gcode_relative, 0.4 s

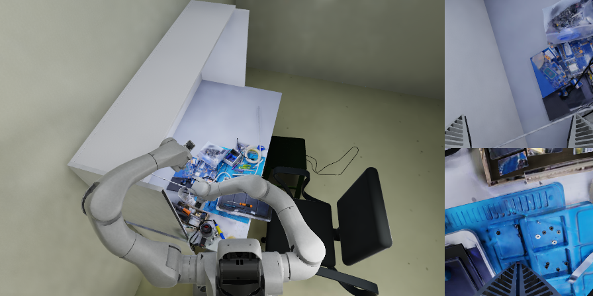R 472 111 15, 25 -17 -95, 55 84 0, 0. L 521 285 392, 51 26 -82, -53 -66 -53, 119. Camera -142 31 1435, 57 1 -82, -2 -100 -3

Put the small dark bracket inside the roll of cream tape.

T1 G91 G1 X2.1 Y-1.2 Z19.6
T2 G91 G1 X0.0 Y0.0 Z0.0 A0.0 B0.0 C0.0 S119.3
